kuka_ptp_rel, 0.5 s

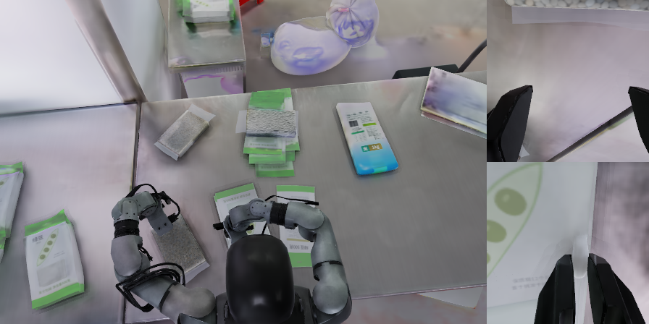R joints -93 -17 79 20 -23 -31 61, 234 82 35, -1 24 -97, -21 95 24, 9. L joints -77 74 -61 41 41 -62 -47, 322 302 64, 26 5 -96, -48 87 -8, 65. Camera -17 29 1001, 46 0 -89, -5 -100 -2

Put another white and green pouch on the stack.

R: PTP_REL {A1 0.18, A2 -0.15, A3 -0.05, A4 -0.41, A5 0.14, A6 0.81, A7 0.24}
R: GRIP(19.9)
L: GRIP(66.1)
